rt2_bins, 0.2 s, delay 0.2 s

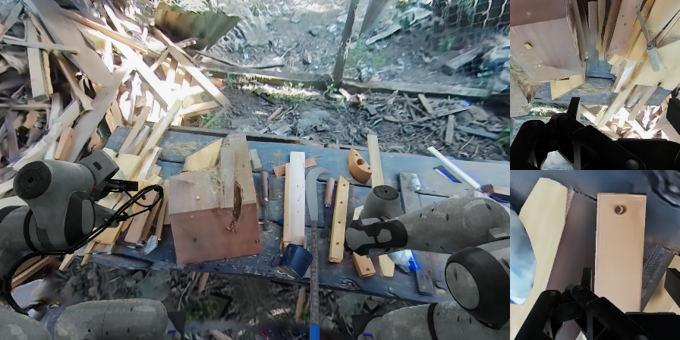R 287 -337 57, -17 -3 -99, -22 97 1, 77. L 352 443 400, 48 1 -88, 1 100 2, 89. Camera -88 31 1159, 55 2 -83, 2 -100 -1

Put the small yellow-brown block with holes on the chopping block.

0 127 128 125 128 128 128 35 128 128 128 128 128 128 0
